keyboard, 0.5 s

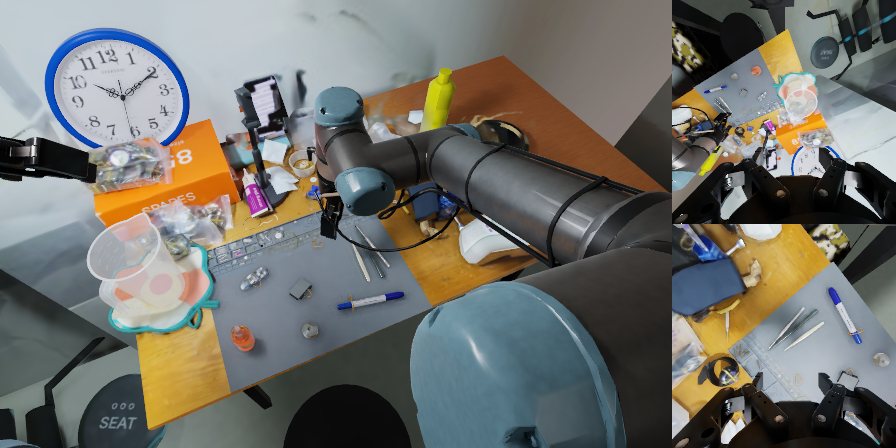R -14 682 469, -3 100 2, -28 1 -96, 88. L -344 338 306, 4 87 49, -100 1 6, 88. Camera 769, -2 83 56, 100 2 0

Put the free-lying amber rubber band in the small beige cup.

R> a6 f6 s3 q1
